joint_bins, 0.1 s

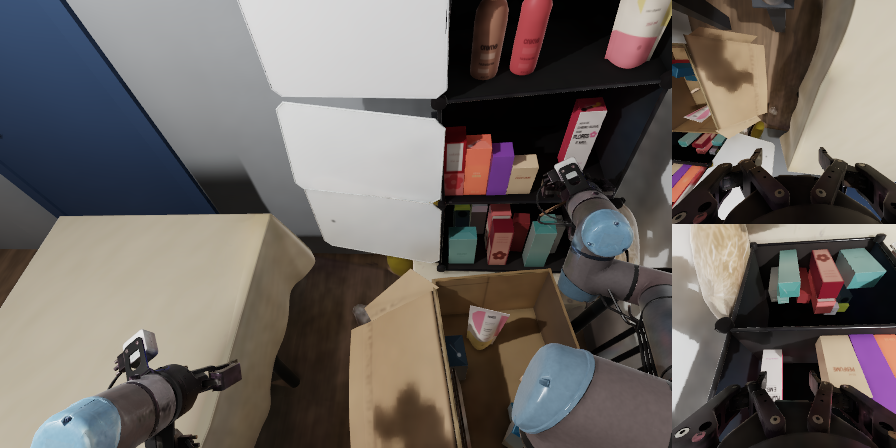R joints 62 -57 91 -184 -76 -7, 827 -463 423, 86 -18 -47, 21 98 0, 69. L joints 73 -126 111 -103 -81 -16, 377 316 590, 51 1 -86, -3 100 -1, 88. Camera 160 -42 1254, 59 15 -79, -1 -98 -20

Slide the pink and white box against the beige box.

128 131 122 131 127 127 201 128 128 128 128 128 128 255
